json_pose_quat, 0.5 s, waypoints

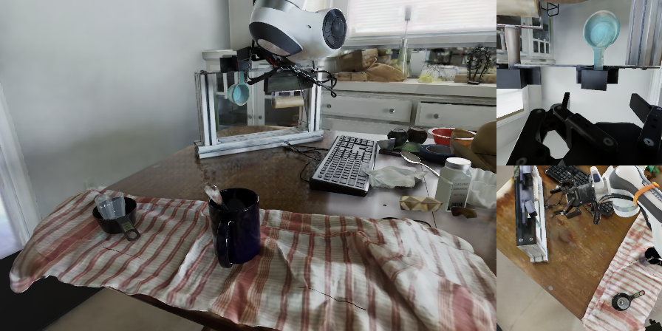R 812 217 304, 15 97 -17, -99 15 0, 85. Camera 290 -533 337, 51 78 -37, 83 -56 -3
{"arm": {"position": [0.812, 0.217, 0.304], "rotation": [0.490, -0.497, 0.581, 0.419], "gripper": 0.085}}

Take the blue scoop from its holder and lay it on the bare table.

{"arm": {"position": [0.821, 0.298, 0.291], "rotation": [0.488, -0.499, 0.580, 0.420]}}
